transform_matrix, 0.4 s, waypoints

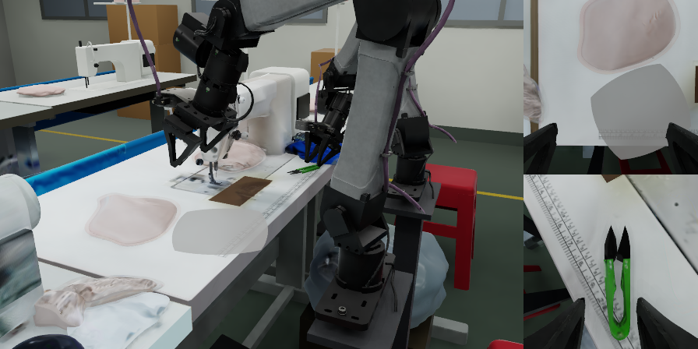R 259 -328 28, 26 52 -81, 87 -50 -5, 43. L 321 161 173, 42 1 -91, 1 -100 0, 89. Camera -122 822 407, 40 -86 -33, -91 -42 0
right matrix: 0.430 0.866 0.256 0.259 0.693 -0.498 0.521 -0.328 0.579 -0.047 -0.814 0.028; gripper: 0.043
left matrix: 0.906 0.006 0.424 0.321 0.004 -1.000 0.006 0.161 0.424 -0.004 -0.906 0.173; gripper: 0.089

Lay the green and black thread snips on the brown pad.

right matrix: 0.418 0.864 0.280 0.266 0.698 -0.503 0.510 -0.327 0.581 -0.017 -0.814 0.010; gripper: 0.007
left matrix: 0.907 0.004 0.422 0.321 0.002 -1.000 0.006 0.161 0.422 -0.004 -0.907 0.173; gripper: 0.090
